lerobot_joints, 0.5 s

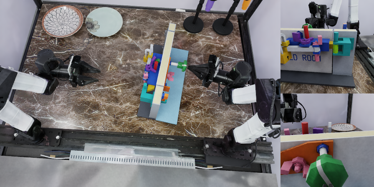R joints 8 95 21 73 -70 -1, 288 -220 169, 27 96 -1, 96 -27 0, 0. L joints -18 93 23 65 75 3, 225 156 174, -6 -100 -1, -100 6 1, 37. Camera -156 -26 926, 39 1 -92, 6 -100 2
{"right_j1.pos": 7.7, "right_j2.pos": 95.1, "right_j3.pos": 21.4, "right_j4.pos": 73.5, "right_j5.pos": -70.2, "right_j6.pos": -1.0, "right_grip.pos": 0, "left_j1.pos": -18.2, "left_j2.pos": 92.6, "left_j3.pos": 23.2, "left_j4.pos": 65.4, "left_j5.pos": 74.8, "left_j6.pos": 2.7, "left_grip.pos": 40}

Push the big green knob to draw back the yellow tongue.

{"right_j1.pos": 12.8, "right_j2.pos": 97.3, "right_j3.pos": 23.2, "right_j4.pos": 75.1, "right_j5.pos": -64.1, "right_j6.pos": 0.3, "right_grip.pos": 0, "left_j1.pos": -18.2, "left_j2.pos": 92.6, "left_j3.pos": 23.2, "left_j4.pos": 65.4, "left_j5.pos": 74.8, "left_j6.pos": 2.7, "left_grip.pos": 39}
